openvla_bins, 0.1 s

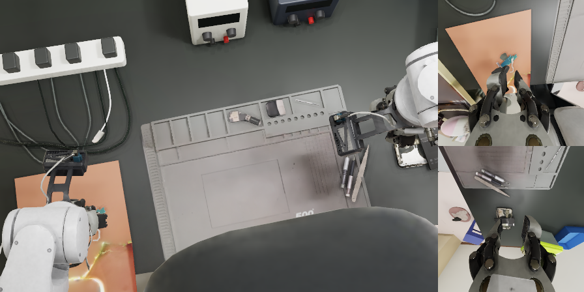R 298 -38 963, 1 18 98, -22 -96 18, 44. L -237 128 984, -2 2 100, 100 -2 2, 10. Camera 1078, 0 -17 -99

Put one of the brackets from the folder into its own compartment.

128 128 128 128 128 128 94 127 131 131 125 127 129 19
